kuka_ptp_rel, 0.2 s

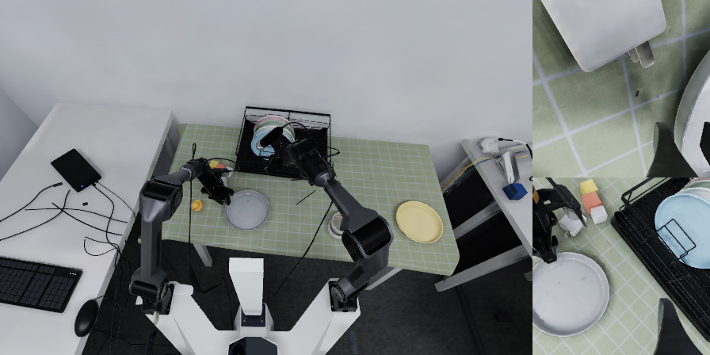R joints 32 93 -89 -4 54 -13, 381 -83 316, 52 27 -81, 66 -73 19, 33. L joints -13 127 -82 -28 54 18, 367 115 32, -15 -35 -92, -29 -88 38, 26. Camera -191 -24 1073, 54 -3 -84, -1 -100 2

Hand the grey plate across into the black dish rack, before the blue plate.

R: GRIP(32.1)
L: PTP_REL {A1 -0.09, A2 0.68, A3 0.21, A4 -0.35, A5 -0.81, A6 0.45}
L: GRIP(25.8)
